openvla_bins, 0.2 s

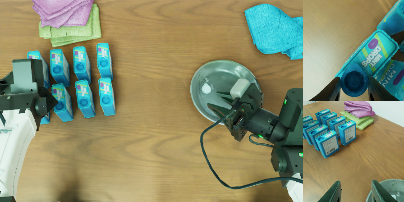R 149 1 739, -75 -41 52, 61 -74 28, 32. L -307 16 837, -33 1 94, 68 -69 25, 30. Camera 915, 2 -33 -94

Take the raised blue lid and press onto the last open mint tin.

128 128 128 128 128 128 90 128 129 131 127 128 128 52
